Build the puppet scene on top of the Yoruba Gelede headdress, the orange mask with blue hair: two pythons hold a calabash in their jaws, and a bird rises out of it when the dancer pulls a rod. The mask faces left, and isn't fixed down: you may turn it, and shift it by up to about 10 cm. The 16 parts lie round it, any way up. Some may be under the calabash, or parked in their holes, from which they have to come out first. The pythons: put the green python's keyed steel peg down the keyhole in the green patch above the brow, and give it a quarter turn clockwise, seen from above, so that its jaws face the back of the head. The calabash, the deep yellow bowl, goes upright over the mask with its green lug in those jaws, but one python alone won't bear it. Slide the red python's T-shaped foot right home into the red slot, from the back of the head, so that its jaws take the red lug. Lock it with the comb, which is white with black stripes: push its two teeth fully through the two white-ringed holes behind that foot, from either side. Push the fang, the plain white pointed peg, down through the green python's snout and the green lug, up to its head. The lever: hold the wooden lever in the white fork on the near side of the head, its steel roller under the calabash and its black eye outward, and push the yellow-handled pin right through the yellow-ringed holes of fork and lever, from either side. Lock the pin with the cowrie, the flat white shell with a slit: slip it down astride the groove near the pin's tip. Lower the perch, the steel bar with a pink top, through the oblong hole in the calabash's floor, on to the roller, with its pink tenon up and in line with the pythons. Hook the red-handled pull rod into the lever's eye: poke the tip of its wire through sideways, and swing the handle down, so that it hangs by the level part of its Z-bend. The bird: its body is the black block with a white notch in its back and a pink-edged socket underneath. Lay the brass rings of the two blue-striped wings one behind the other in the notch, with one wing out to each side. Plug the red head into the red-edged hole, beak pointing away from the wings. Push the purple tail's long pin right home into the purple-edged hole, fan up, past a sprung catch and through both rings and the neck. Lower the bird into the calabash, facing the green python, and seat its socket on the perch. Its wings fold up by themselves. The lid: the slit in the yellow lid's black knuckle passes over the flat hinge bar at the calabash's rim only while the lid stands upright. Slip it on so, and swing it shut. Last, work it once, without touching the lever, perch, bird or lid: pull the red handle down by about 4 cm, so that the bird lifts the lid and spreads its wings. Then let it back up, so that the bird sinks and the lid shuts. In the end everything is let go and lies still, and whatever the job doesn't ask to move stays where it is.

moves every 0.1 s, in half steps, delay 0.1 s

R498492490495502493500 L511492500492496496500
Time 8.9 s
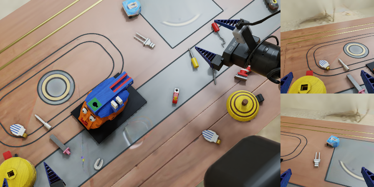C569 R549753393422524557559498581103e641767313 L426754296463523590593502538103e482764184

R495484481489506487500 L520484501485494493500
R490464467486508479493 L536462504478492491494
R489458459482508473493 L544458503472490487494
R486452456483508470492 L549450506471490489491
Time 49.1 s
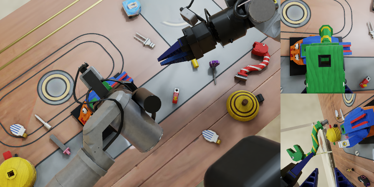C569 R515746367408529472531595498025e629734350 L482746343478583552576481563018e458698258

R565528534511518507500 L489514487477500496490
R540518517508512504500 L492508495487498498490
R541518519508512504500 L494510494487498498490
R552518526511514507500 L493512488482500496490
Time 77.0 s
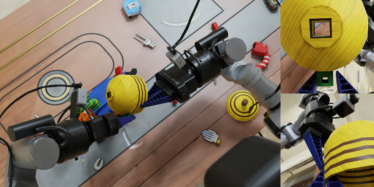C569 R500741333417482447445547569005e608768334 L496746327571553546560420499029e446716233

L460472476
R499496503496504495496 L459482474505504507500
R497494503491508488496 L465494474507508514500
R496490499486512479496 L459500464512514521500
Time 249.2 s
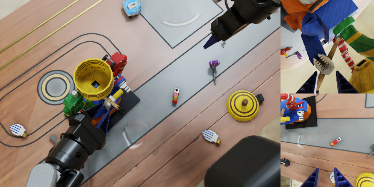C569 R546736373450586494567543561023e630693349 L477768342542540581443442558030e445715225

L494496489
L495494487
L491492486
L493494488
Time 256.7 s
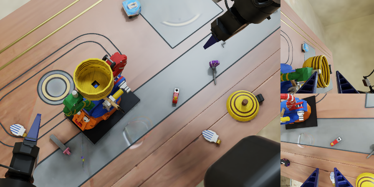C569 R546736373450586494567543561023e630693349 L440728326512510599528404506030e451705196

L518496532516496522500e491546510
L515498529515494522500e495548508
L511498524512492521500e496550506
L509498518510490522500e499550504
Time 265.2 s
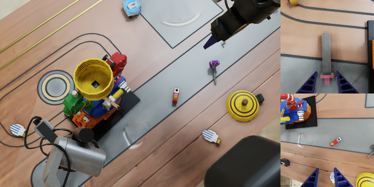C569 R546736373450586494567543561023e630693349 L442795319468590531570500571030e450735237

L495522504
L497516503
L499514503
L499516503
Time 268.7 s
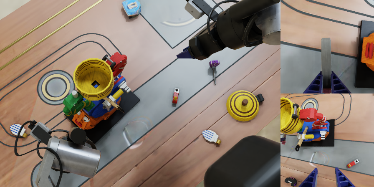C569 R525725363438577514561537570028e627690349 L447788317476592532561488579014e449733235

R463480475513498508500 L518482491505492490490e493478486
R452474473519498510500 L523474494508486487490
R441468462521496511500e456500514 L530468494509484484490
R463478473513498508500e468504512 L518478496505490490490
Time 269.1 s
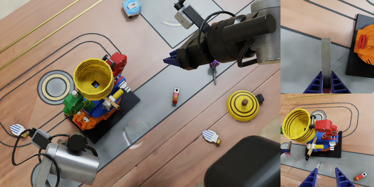C569 R516720358433571522558532574028e622689350 L452785315483593534552479583014e448731231

R463480473511496507500 L517474500505492490490
R453476475516498509500 L527464503507488485490
R442470464519498512500 L529456504509484484490e494476496
R465482474513498506500 L516470503505490490490e494476496
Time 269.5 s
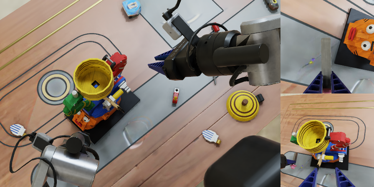C569 R506714352428563529556528578028e614688352 L457779315490593536542471586014e447730230

R463482475513498506500 L515466507505492492490
R453474475517500511500 L525460510507486485490
R443472461521498511500 L530448513509484484490
R466484476513498506500 L518466508505492492490
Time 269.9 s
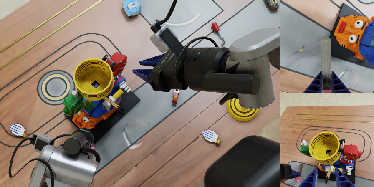C569 R497709347424554535554523581028e605686352 L462773316495592539530464588014e447727230

R488496490e482504502 L524458515507492489490
Re493508505 L535446519508484482490e499474509
L533440522511484483490e497470510
L528442520509486484490
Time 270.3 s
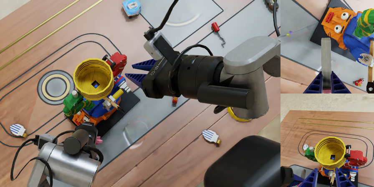C569 R494708345423552536552521583028e601685352 L468764319501590543517457589014e447724232

L533438522508484482490
L530440523509484484490
L530442525508486482490
L532438529510484480490
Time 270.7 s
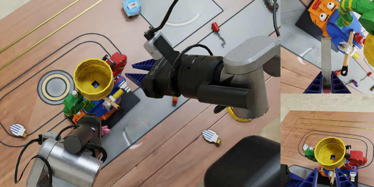C569 R494708345423552536552521582028e601686352 L474754323508587548501452587014e447721235

L529442528511486483490
L529442528511486483490
L530438530510482480490e504476518
L525444527508486482490e503476514
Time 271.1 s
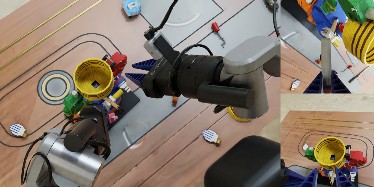C569 R494708345423552536553521582028e601686352 L481743328513583555484447583014e447719239

L521446529508484482490
L521442535511478477490
L518454527509486484490
L511458530509486484490
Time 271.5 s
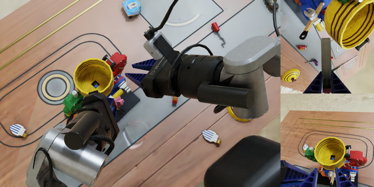C569 R494708345423552536553521582028e601686352 L485733334518577561465446577014e448716242

L510452539511480477490
L508462529509486484490
L499472526508488487490
L494472532509486484490
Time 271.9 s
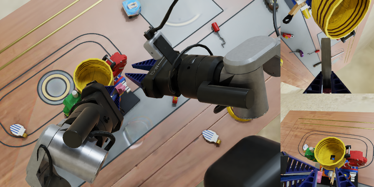C569 R494708345423552536553521582028e601686352 L487726340520571567450448570014e449715244

L493474532508486482490
L496486518505492490490
L495488515504492492490
L493488517504492492490
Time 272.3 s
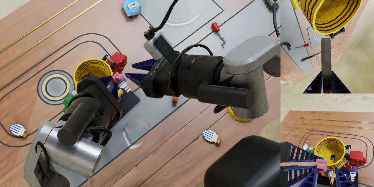C569 R494708345423552536553521582028e601686352 L486723345521566572440450563014e450716246

L493488517504494492490
L495488515504494492490
L496488512504494494490
L496490512504494494490
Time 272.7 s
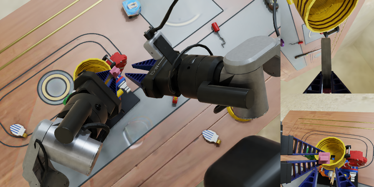C569 R494708345423552536553521582028e601686352 L485721348521564574435453559014e450717246

L496492512504494494490
L495492510504496494490
L498492505
L499494503
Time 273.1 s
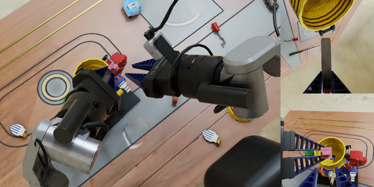C569 R494708345423552536553521582028e601686352 L484720350521561576431454556014e450718247

L501496502
L502496499
L500494500
L500494500
L500494500
L500494500
L500494500
L500494500
L500494500
L500494500
L500496500
hold
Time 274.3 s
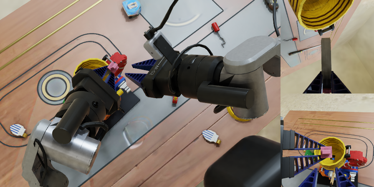C569 R494708345423552536553521582028e601686352 L484720351521561576431454556014e450718247

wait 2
R489504506497498503500
R478508515494494506500
R475512518494496506500
R481510518495500504500
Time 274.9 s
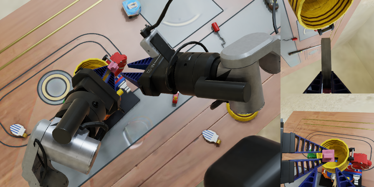C569 R491709346420550533550524583028e601688353 L484720351521561577431454556014e450718247

R483512511496498501500
R484510508
R489508506498500501500
R491506503
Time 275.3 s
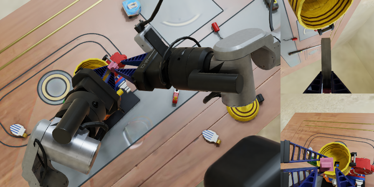C569 R488711348419550531548527583028e600690354 L484720351521561577431454556014e450718247

R491508503
R489510504
R489510504
R492506503
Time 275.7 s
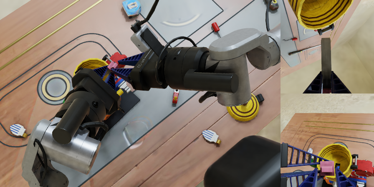C569 R486712349419550531548527583028e598691354 L484719351521561577431454556014e450718247

R496504501498500501472
R500502500498500501472
R500502500500500500485
R500500500500500500485
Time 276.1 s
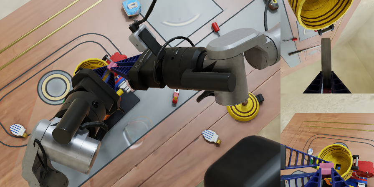C569 R485712350419550531548527583016e598691355 L484720351521561577431454556014e450718247

R500500500500500500485
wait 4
L502500499500500500514
L502500499500500500508
L502500499500500500506
hold
hold
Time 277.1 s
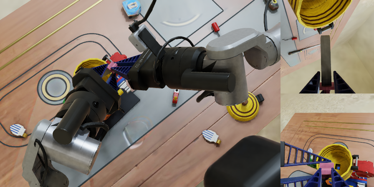C569 R485713350419550531548527583016e598691355 L484719351521560577431454555022e450718247

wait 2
L495496491
L494488483
L491474469
L489468459
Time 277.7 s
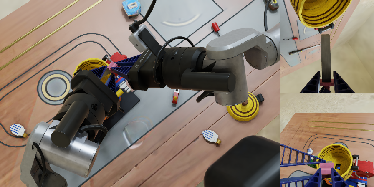C569 R485713350419550531548527583016e597691354 L483717348521561577431454556022e449717245

R495510504499502492490 L479478461499502509500
R488522507496504484490 L477492466500506517500
R474538511495508474490 L469498456501510525500
R469546515495512468490 L459498445502512533500
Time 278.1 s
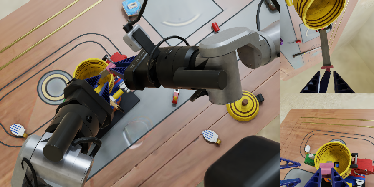C569 R483715350424556532552525582016e593690354 L479714340518563576437448558022e448714240

R480528509497508480490 L473500465499506522500
R481528511497508480490 L475500466499508520500
R475540513496510472490 L465500451500512530500
R479532507497508480490 L472498463501506521500
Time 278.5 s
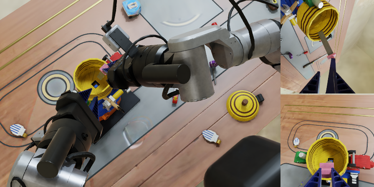C569 R478722352437570534561517578016e580688350 L473714331511565575453437562022e446712233

R481528511497508480490 L476502464499508522500
R475540513496510472490e417512458 L465502451498512530500
R481530507497508480490e438516469 L471498466500506519500
R483528511495510481490 L474500465500508519500
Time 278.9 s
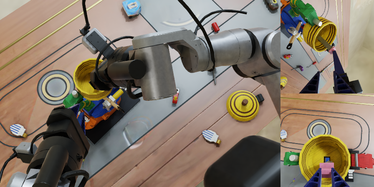C569 R474729354451580536567508574016e565689342 L467713323504566575469430564022e446710224

R476540515494510470490 L465502451500512530500
R481532507494508479490 L472500463499506522500
R497508510498506494490 L474502465499506522500
R502500506 L465500451500512530500
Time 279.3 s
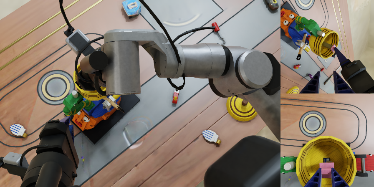C569 R470735355464587535571501570016e553690333 L461713315498566575485426565022e446709217

L474498465500508519500
L476500470500506517500
L474502465499508522500
L471500462499506522500
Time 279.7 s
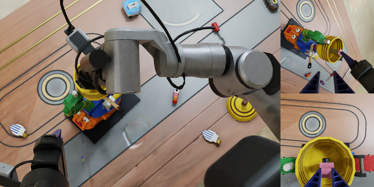C569 R470734356464587535571501570016e553690333 L455712308492565575502425566022e447710209

L485502478500504511500
L488502483500504511500
L487502481500504511500
L485500482500504511500
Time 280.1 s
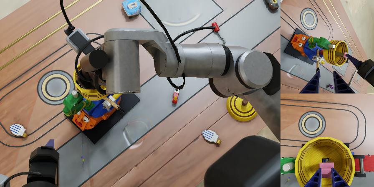C569 R470734356464587535571501570016e553690333 L452712303488564576512425565022e448711205

L488500485499504509500
L491502488500502506500
L492502490500502506500
L492502490500502506500e506498481
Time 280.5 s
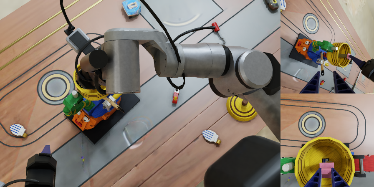C569 R470735356465587535571501570016e553690333 L450712300485564576518426565022e448712203

L491500488500502506500e506498481
L492502490
L496502495
hold
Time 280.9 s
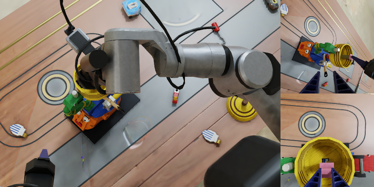C569 R470735356465587535571501570016e553690333 L448712298484563576522427565022e449713200

hold
hold
R500506500503500503490
R500510500504500505490
R500512500505498507490
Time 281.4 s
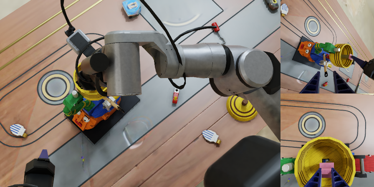C569 R470735356464586536571501570016e554690334 L448712298484563576522427565022e449713200

R500508500502498506490
R502506499
R502506499
R500506500
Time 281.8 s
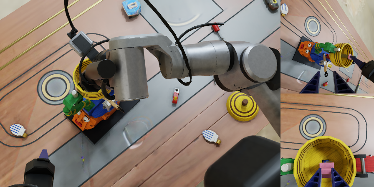C569 R470736356461584537570501571016e556691337 L448712298484563576522427565022e449713200

R500506500
R500506500
R502506499
R502506499
R500506500
R500506500
R502506499
R501506497
R502506499
R502506499
R496508501
R492512501499498498490
R494516500
R499520496
